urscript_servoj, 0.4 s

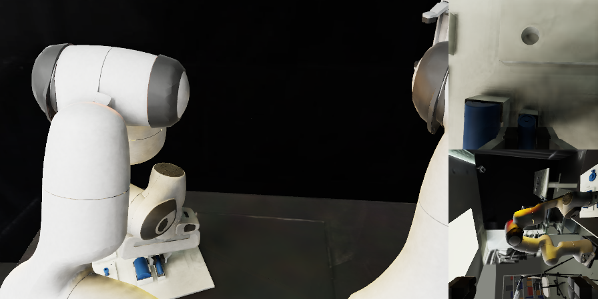R joints 7 6 -44 -95 67 32 17, 401 -310 615, -40 91 -11, 4 -10 -99, 78. L joints -17 19 14 -153 22 168 -5, 388 230 39, -4 17 -99, 41 -90 -17, 13. Camera -387 31 880, 84 3 -54, 4 -100 0
servoj([0.1247, 0.0982, -0.7678, -1.6597, 1.1733, 0.5649, 0.3037]) # right
rq_move(0) # right
servoj([-0.3042, 0.3369, 0.2481, -2.6683, 0.3872, 2.9322, -0.0947]) # left
rq_move(213) # left

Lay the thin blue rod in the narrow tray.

servoj([-0.3056, 0.3580, 0.2502, -2.6600, 0.3884, 2.9406, -0.0975]) # left
rq_move(255) # left
